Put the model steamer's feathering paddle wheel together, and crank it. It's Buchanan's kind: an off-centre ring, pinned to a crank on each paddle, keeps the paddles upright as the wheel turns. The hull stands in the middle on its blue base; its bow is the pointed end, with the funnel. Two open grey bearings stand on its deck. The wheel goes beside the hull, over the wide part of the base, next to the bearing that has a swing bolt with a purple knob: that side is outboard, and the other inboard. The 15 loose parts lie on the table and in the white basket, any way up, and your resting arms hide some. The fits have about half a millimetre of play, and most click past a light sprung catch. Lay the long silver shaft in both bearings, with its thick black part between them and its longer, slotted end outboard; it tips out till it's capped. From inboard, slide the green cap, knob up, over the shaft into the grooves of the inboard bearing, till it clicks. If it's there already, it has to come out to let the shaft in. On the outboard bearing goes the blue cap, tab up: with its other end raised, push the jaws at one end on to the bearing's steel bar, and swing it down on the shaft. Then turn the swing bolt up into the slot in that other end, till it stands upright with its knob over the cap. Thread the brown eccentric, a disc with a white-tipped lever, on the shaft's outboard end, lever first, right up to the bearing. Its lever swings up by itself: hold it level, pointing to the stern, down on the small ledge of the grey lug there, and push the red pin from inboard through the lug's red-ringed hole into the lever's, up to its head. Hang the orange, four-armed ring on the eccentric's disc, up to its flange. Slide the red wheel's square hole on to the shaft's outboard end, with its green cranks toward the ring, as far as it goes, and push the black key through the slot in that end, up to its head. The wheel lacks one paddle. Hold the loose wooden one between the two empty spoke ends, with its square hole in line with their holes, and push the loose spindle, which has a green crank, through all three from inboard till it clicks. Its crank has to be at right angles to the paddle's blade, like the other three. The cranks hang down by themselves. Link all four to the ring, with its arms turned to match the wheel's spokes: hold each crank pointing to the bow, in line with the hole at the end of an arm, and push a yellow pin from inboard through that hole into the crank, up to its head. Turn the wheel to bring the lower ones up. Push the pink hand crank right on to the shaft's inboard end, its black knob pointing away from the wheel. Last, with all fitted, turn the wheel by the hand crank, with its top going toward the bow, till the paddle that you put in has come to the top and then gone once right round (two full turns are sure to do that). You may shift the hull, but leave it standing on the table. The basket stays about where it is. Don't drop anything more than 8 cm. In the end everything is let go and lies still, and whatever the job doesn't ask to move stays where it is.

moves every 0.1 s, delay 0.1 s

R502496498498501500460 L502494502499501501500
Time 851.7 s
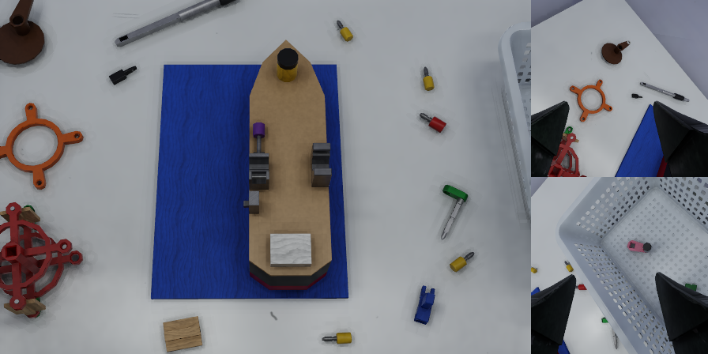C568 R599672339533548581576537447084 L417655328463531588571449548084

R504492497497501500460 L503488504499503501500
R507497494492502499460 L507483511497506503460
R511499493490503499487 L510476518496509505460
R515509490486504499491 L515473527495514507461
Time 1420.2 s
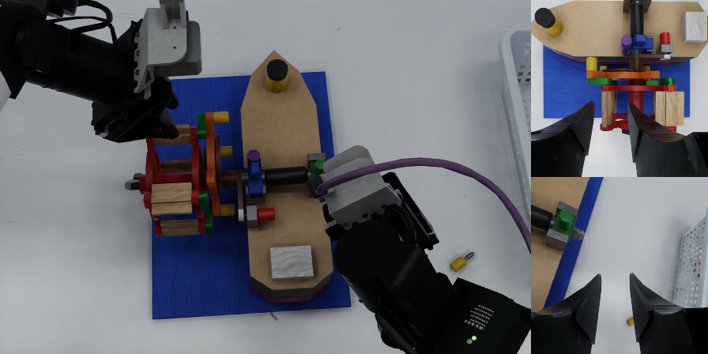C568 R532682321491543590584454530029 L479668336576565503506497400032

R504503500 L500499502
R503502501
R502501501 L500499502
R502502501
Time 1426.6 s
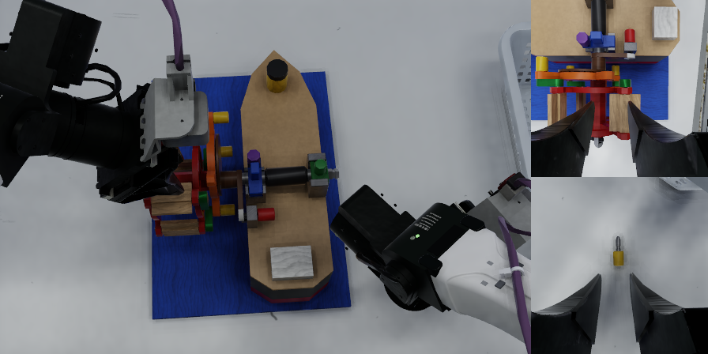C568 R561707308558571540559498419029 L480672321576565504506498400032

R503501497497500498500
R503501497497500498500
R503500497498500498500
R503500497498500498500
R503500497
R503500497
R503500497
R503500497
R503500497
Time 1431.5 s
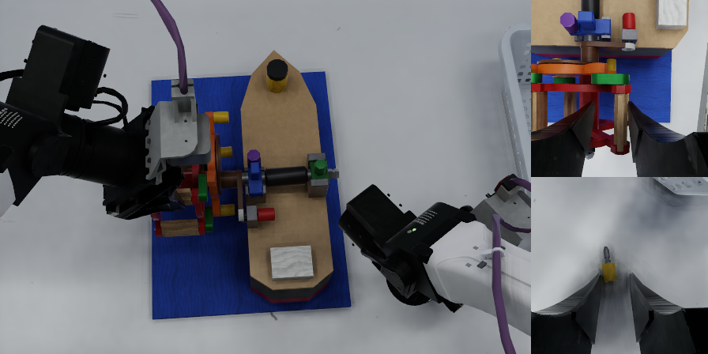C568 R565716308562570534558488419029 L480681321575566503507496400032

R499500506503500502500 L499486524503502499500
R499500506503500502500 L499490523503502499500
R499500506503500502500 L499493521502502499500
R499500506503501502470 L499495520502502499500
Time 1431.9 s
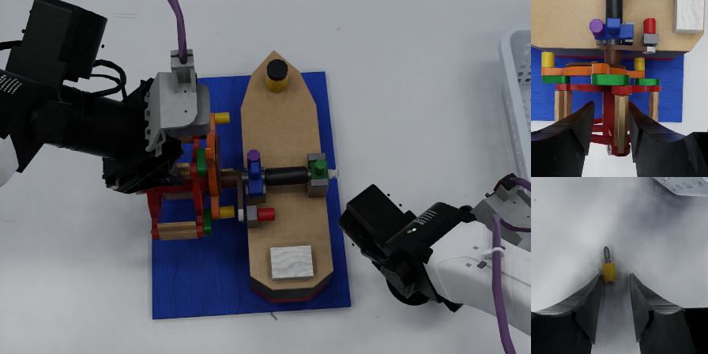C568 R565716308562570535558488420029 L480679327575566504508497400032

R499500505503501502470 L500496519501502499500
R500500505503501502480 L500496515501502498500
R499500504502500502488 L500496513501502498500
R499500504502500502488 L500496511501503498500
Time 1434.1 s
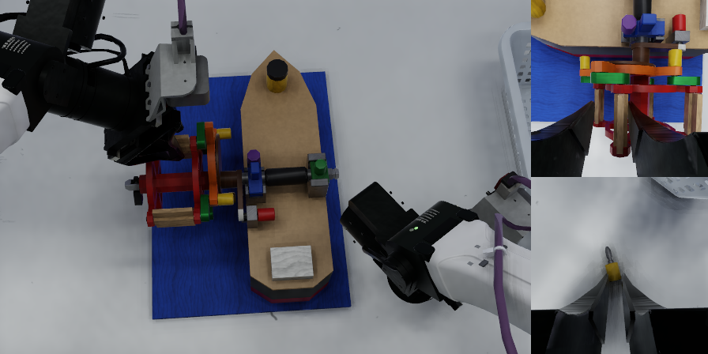C568 R566716308562570535559488420013 L479681335575566503507497400032

R500500499500500500516 L504494497502502498500
R500497499500500500515 L504494494502502499483
R500494500 L504494491502502499483
R499493500501498501500 L503493492502501499487
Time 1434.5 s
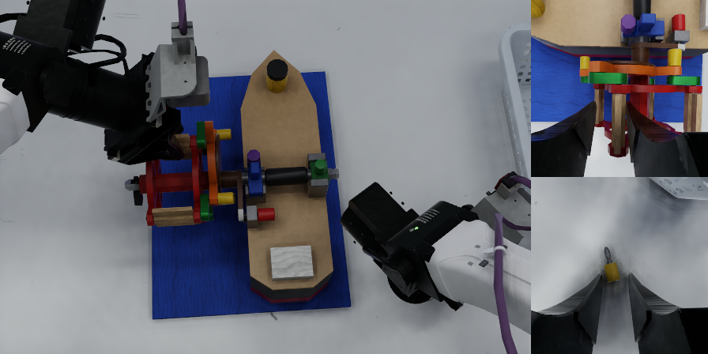C568 R566716308562570535559488420027 L479682334575566503507496400023

R499493501502496502500 L503491494503501498500
R499493501503493503500 L503488496502501499500
R499493502505490505500 L503486497
R498494504506488507500 L502483498
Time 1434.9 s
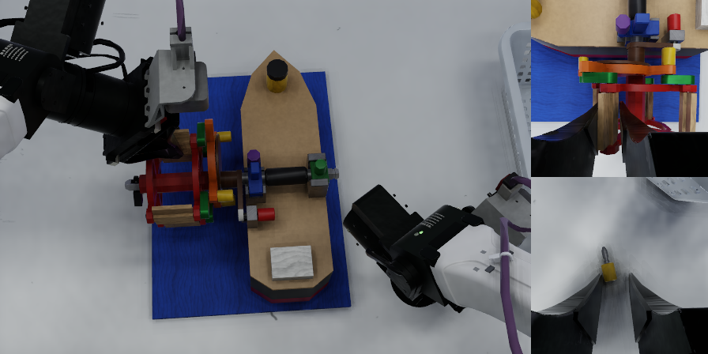C568 R566715307561571536561488422027 L479681333575566504507497400016

R496494506506488507500 L501480499
R495495508505490506500 L501480499
R493496509505491505500 L501480499
R494496508505491505500 L501481498
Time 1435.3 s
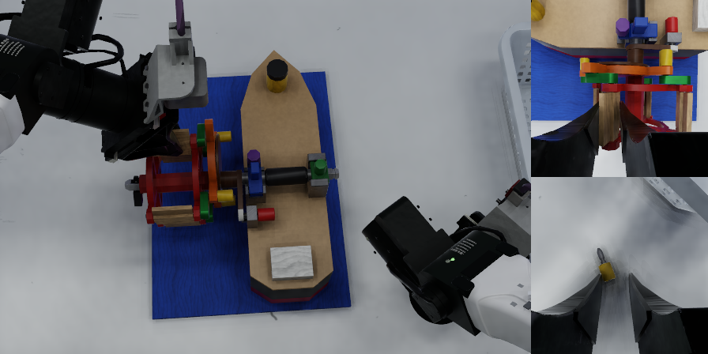C568 R567714307554572544569493428027 L479679333575566503507497400016

R494498506505492505500 L501483499
R494497507505493505500 L502484500
R494499507504495504500 L502487500
R494501507503497504500 L502488500
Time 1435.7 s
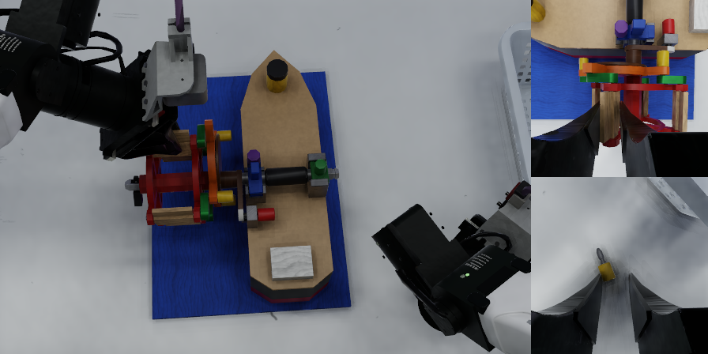C568 R568715307550572549574494433027 L479677333575566503507497400016

R494500506503498503500 L502488500
R494498506503499503500 L502488500
R495497505503499503500 L502488500
R495498505503499503500 L502488500
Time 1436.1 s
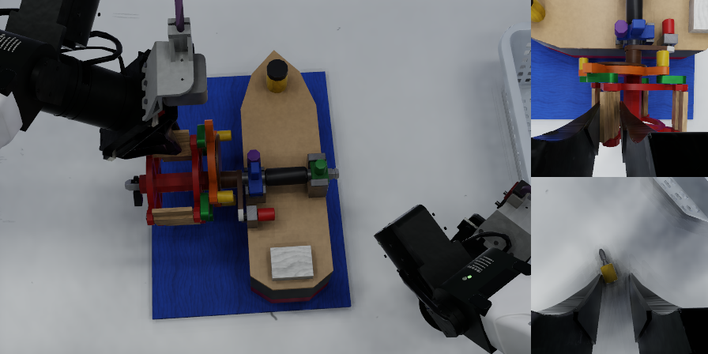C568 R567716308549572549575495434027 L479677333575566503507497400016

R495498504503499503500 L502489500
R495497504503500503500 L501492500
R496497504503500502500 L501496498
R495497504503500503500 L501498497
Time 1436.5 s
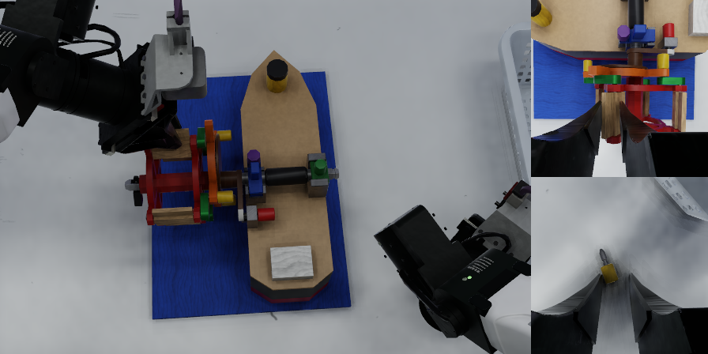C568 R567716308548572550575495434027 L479675334575566504507498400016

R495497504503500503500 L501498497
R495497504503500503500 L501498497
R495497504503500503500 L501498497
R495497504503500502500 L501498497
R496497504503500502500 L501498497
R496497504502500502500 L501498497
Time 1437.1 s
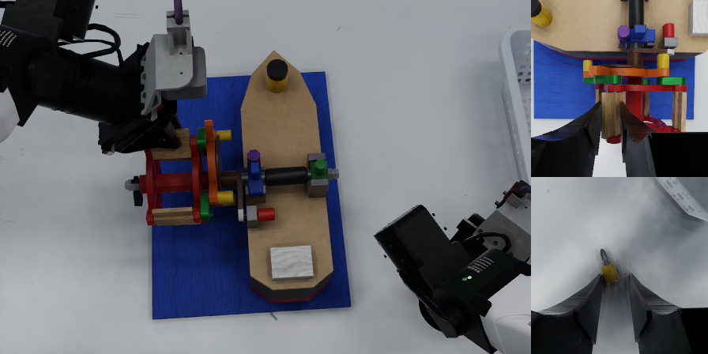C568 R567716308548572550575496434027 L479675334575566504507498400016

R497497504502500502500 L501498498
R497497503 L501499498
R497497503
R497497503
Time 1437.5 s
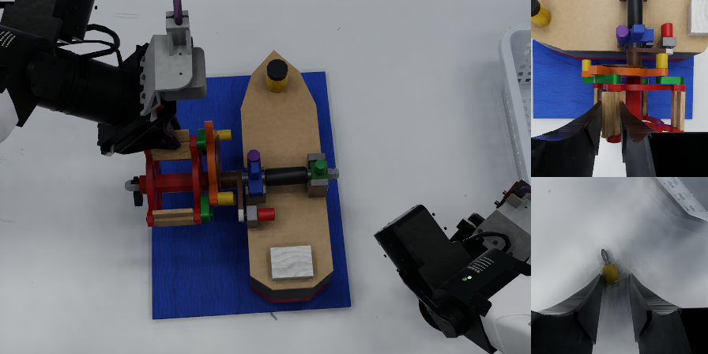C568 R567716308548572550575496434027 L479675333575566504507498400016

R497497503
R497497503
R497497503
R497497502
R498498502
R498499501
hold
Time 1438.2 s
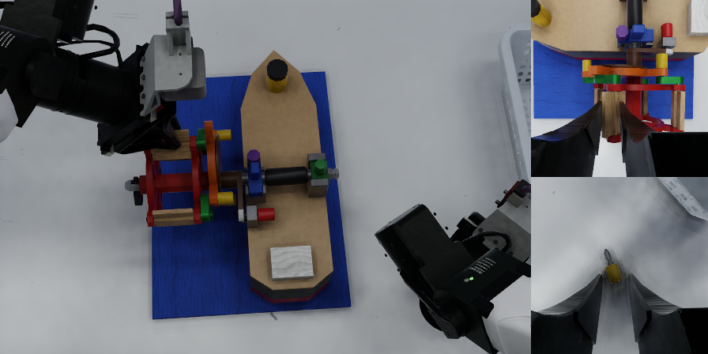C568 R567715308547572551575498434027 L479674333575566504507498400016

hold
R499498501501497500512 L502499498500501498500
R499497501501494500512 L503498498500501497500
R500497501500490500509 L504497497500501496500
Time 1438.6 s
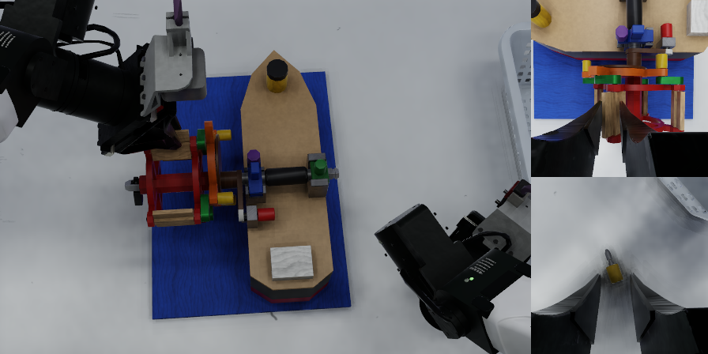C568 R566715309547572552575499434035 L479674333575565504506498400016

R500497500500487500500 L504498497499501496500
R501499500499486499500 L503500498499501497500
R501500501499485499500 L502502499
R500501501499485498500 L501503500
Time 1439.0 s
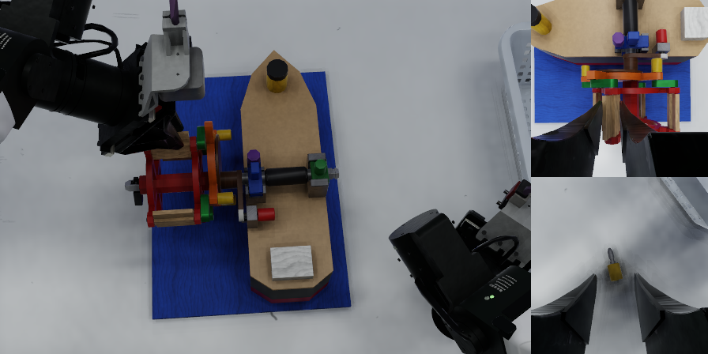C568 R566714309539571558583501444039 L480673333577563503505499400016

R499502502499485498500 L501504500
R498501502499486499500 L501504500
R498501503499488499500 L501504500
R498501503499490499500 L501504501
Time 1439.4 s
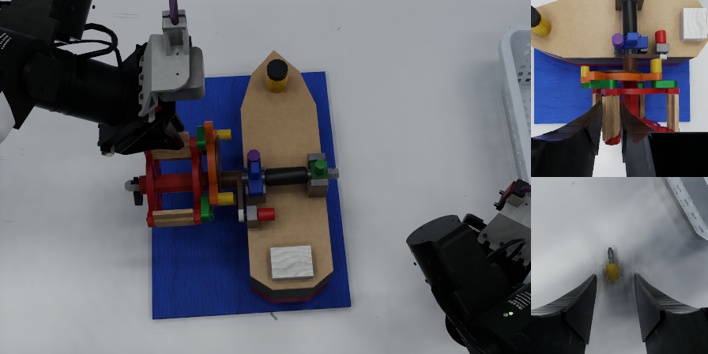C568 R567714308532572562589500454039 L480672332577563503505498400016

R498502502500492499500 L501504500
R498504501500494500500 L500504500
R499505501500496500500 L500504501
R499504502 L500504501
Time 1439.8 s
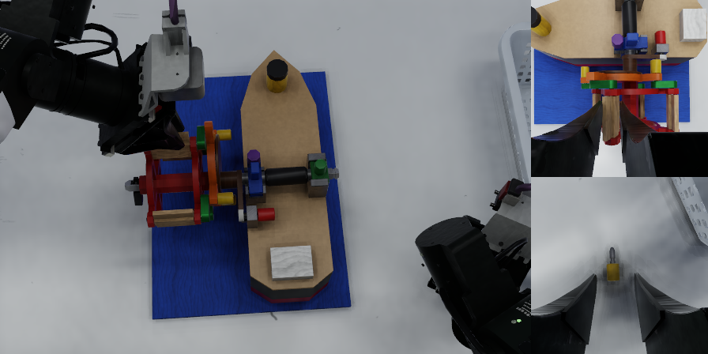C568 R566714308529572563591499459039 L480672332578563503505498400016

R499502503 L500504501
R499502502 L500504501
R499502502 L500504501
R500502501 L500504501
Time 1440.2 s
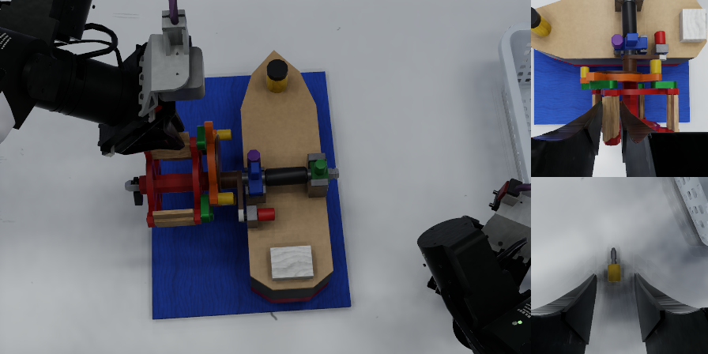C568 R566715309528572564592499460039 L480672332578563503505498400016

R500502501 L500504501
R500502501 L500504500
R500502501 L499504500
R500502501 L499504500
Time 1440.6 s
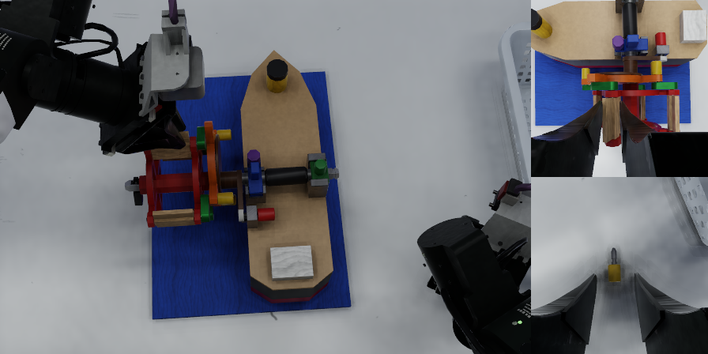C568 R566715309528572564592499460039 L480672333578562503505499400016

R500502501 L499504499
R500502501 L499504499
R500502501 L499504499
R500502500 L499503499
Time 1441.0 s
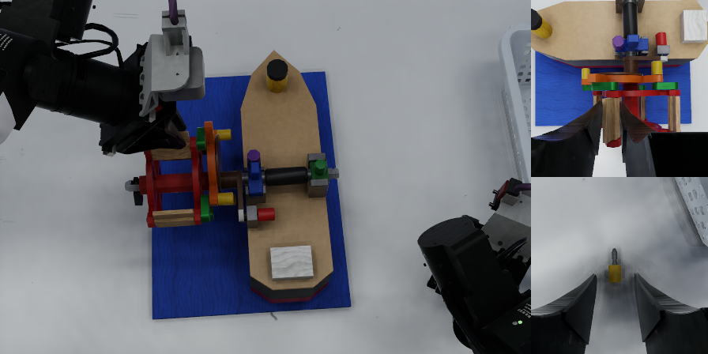C568 R566715309528572564592499460039 L480673333578562503505499400016

R500502500 L499503499
R500502500 L499503499
R500502500 L499503499
R501503499 L498504500
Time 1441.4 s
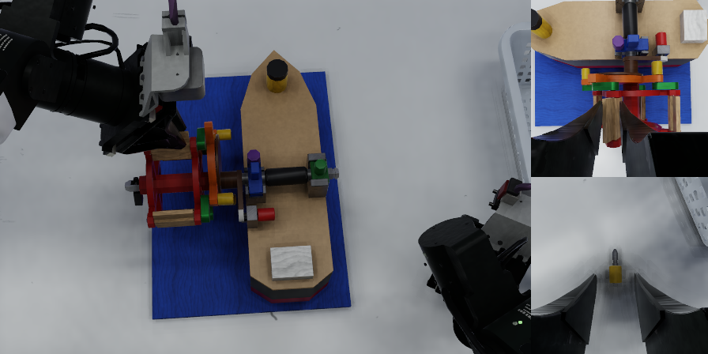C568 R566715309528571564592500461039 L480673333578562503505499400016

R501504499 L497505500498499502500
R501504499 L496505500498499503500
R501504500 L495506500498498503500
R501503500 L495506500498498503500
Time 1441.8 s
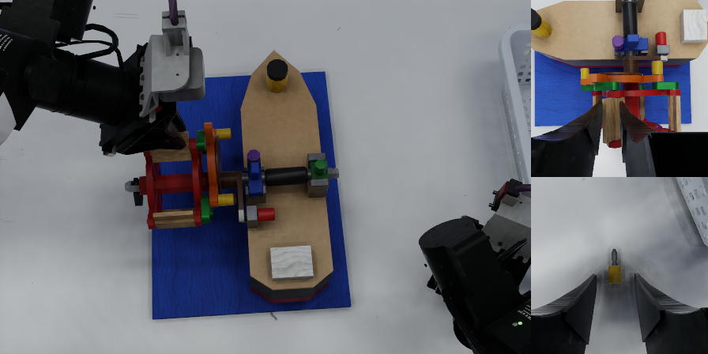C568 R566715309528571564592500461039 L480673333578562503505499400016

R501504500 L495506500498498503500
R501504499 L495506501499498503484
R500504499 L495505501499498503484
R500503499 L495505500499499503490
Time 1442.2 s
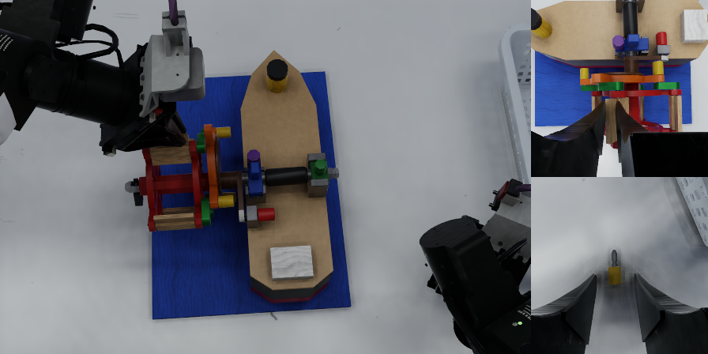C568 R566715309528571564592500461039 L480673333578562503505499400009

R500503499 L495506500498499503492
R500502499499500499460 L495506500498498503492
R500502499499500499460 L495505500498498503492
R500502499499500499473 L495506500498498503492
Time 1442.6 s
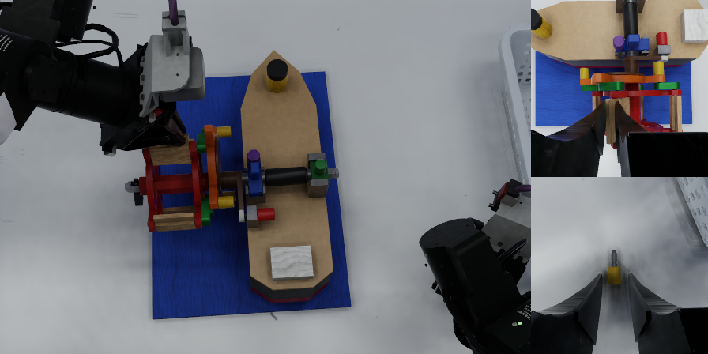C568 R566716309528571564592500461019 L480673333578562503505499400009

R500502499499500499489 L495506500498499503492
R500502499499500499489 L495506500498499503492
R501502499499501499489 L495506500498498503492
R501502499 L495505500498498503492
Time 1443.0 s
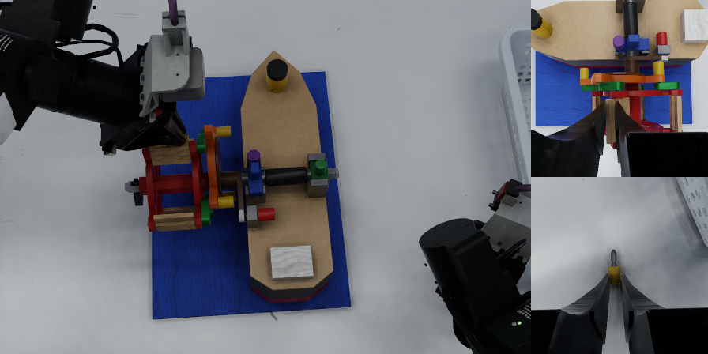C568 R566716309528571565592500460012 L480673333578562503505499400009

R501502499 L495506500498498503492
R501502498 L495506500498499503492
R501502497 L495505500498499503492
R501502497 L495505500498498503492
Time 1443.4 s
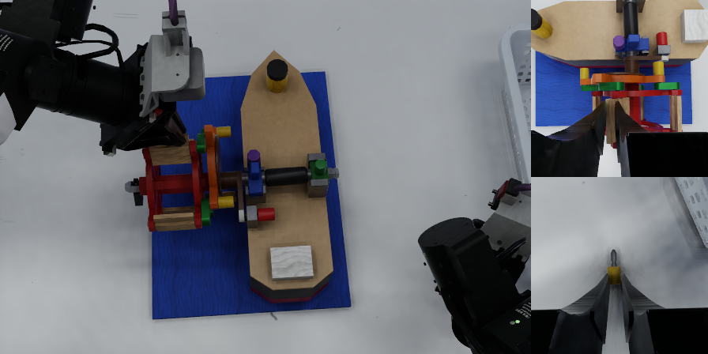C568 R566716310528571565592500460012 L480673333578562503505499400008

R501502497 L495505500498498503492
R501502497 L495506500498498503492
R501502497 L495506500498499503492
R501502497 L495506500498499503492
R501502497 L495506500498498503492
R501502497 L495506500498498503492
R501502497 L495506500498498503492
R501502497 L495506500498499503492
R501502497 L495506500498499503492
R501502497 L495506500498499503492
R501502497 L495505500498498503492
R501502497 L495506499498498503492
R500495498499500500490 L498503499498498504527
R500488499500500500490 L500500499498498504527
R499482499 L498499500499498504524
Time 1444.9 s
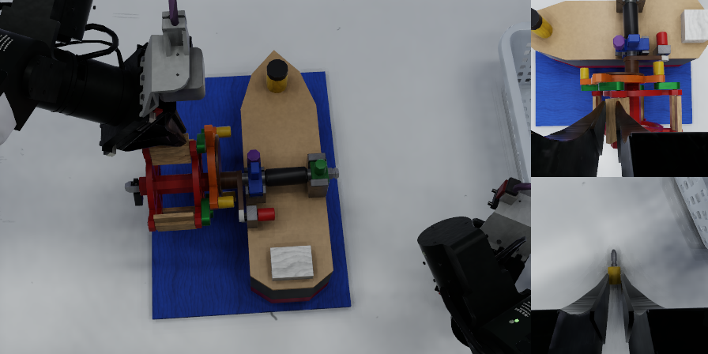C568 R567716310529571564592499460012 L480673333578563503505499400032

R498476501 L498497501500499503500
R493464504501496502490 L498497503
R489454507501492502490 L498496504
R486455508500487501490 L498498505
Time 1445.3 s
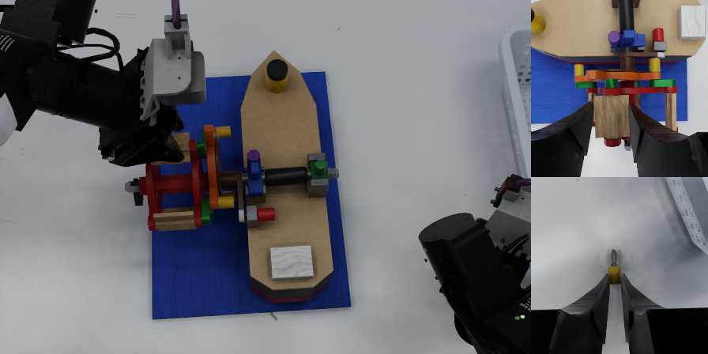C568 R567712309530573562592496461012 L480674331577564502505497400034

R486463507498484500490 L499501505
R484473505496479497490 L499504506
R482476506495476497490 L499507506
R478474511497473497490 L499510506
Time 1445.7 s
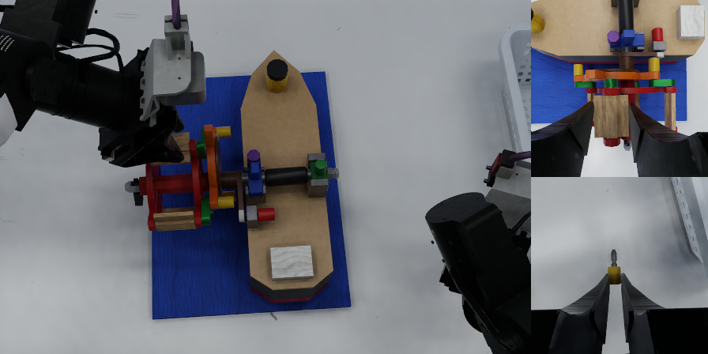C568 R562702310520575563597494476012 L480674331577564502505497400034

R476474514498471497490 L499511506
R476476515499470497490 L498512506
R476478516500470496490 L498515504
R475477517502470497490 L498514502
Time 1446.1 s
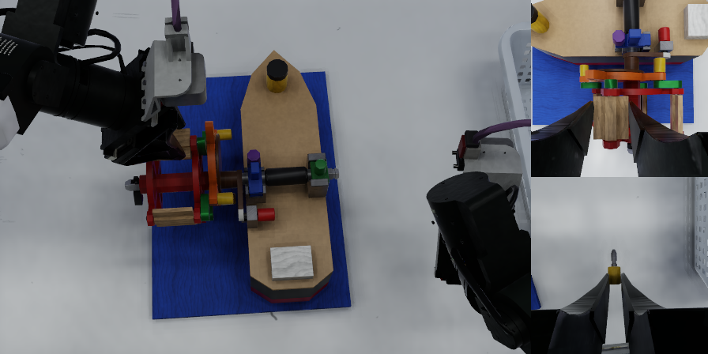C568 R557699313508578562600491499012 L480675333577563504505499400034

R473476519504469497490 L498513500498499502500
R472474522506469498490 L498512499497499503500
R471473525508469499490 L497512500496499503500
R470471527510469500490 L498512500496499503500
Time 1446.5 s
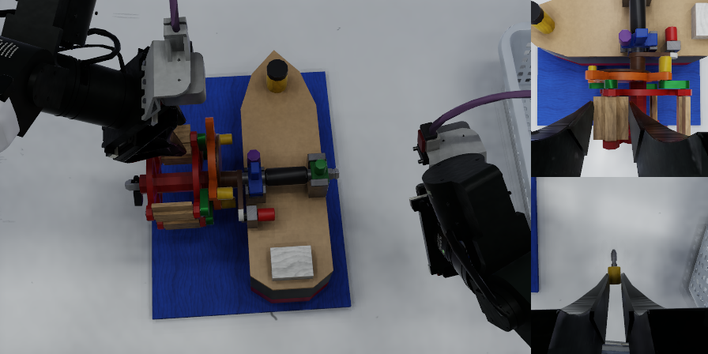C568 R551697315494580559595486529012 L480676334578563505506501400034

R470470528512469501490 L498512500496499503500
R469469528513469501490 L498511499496499503500
R469468529514470501490 L498510498496499503500
R468468530515470501490 L498510497496499503500
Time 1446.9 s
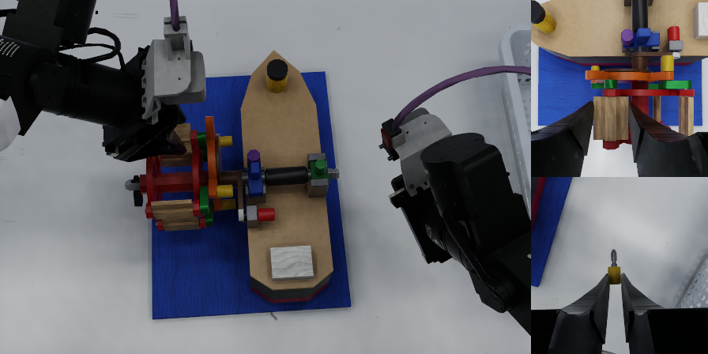C568 R546695319482580558585483550012 L480676335578563505506501400034

R467467530516470501490 L498510497496500503500
R467466530517470502490 L498510497496500503500
R467465530518470502490 L498510497496500503500
R467464530520470502490 L498510497496499503500
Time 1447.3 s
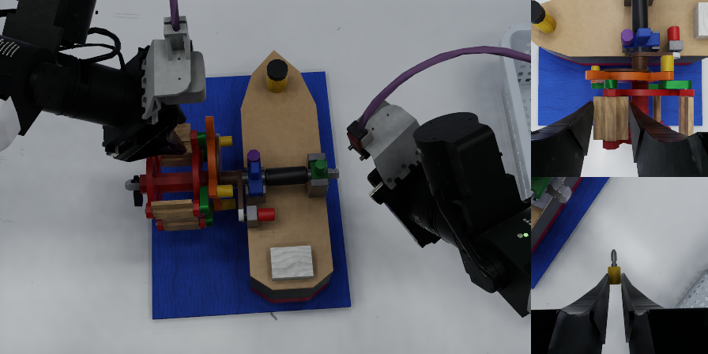C568 R539692324470577556569477568012 L480676335578563505506501400034

R466464530521471502490 L498510497496499503500
R466463529521471503490 L498510497496499503500
R465462529522471503490 L498509497496500503500
R463460528523471503490 L498509496496500503500
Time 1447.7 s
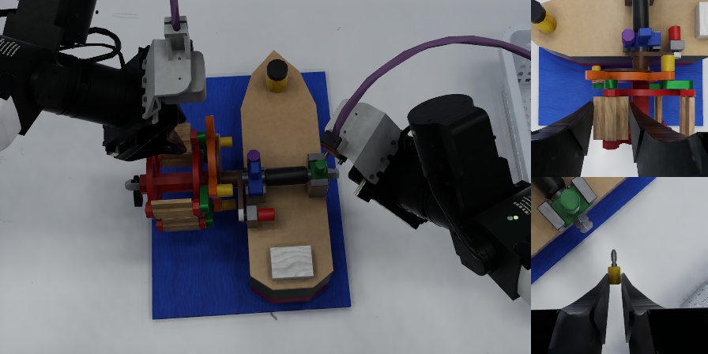C568 R532689329457573553547468582012 L480677335578563506506502400034

R462460526523471503490 L498509496496500503500
R462460525524472504490 L498508496496499503500
R463460523524473504490 L498508495496499503500
R464461521523474505490 L498508495496499503500
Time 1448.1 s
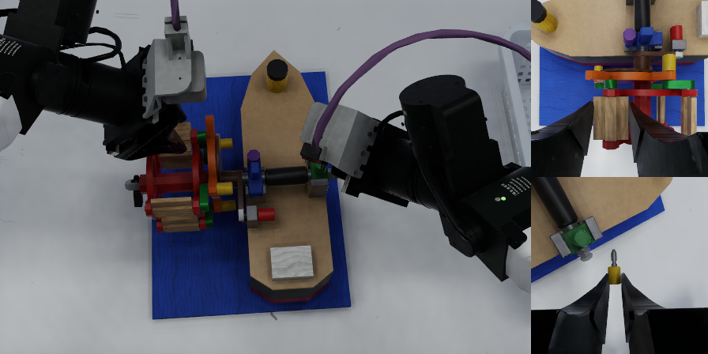C568 R526686334447568551530458586012 L480677335578563506506502400034

R464460520523476505490 L498508495496500503500
R464460519523477505490 L498508495496500503500
R465461517522478505490 L498508495496500503500
R465462514521479505490 L498508495496499503500
